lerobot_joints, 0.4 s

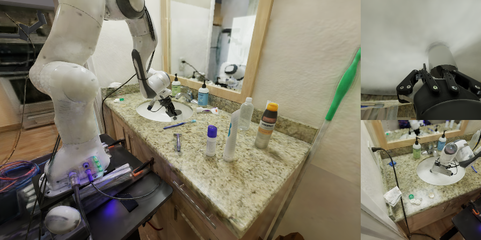R joints 10 30 2 -125 -77 155 135, 570 90 -63, 37 -32 -87, 78 62 10, 40. Camera -101 -568 383, 66 60 -45, 68 -74 1
{"j1.pos": 9.8, "j2.pos": 29.9, "j3.pos": 1.9, "j4.pos": -125.2, "j5.pos": -76.7, "j6.pos": 155.2, "j7.pos": 134.5, "grip.pos": 45}

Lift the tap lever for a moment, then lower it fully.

{"j1.pos": 9.4, "j2.pos": 20.1, "j3.pos": 4.5, "j4.pos": -131.1, "j5.pos": -69.7, "j6.pos": 153.8, "j7.pos": 124.7, "grip.pos": 45}
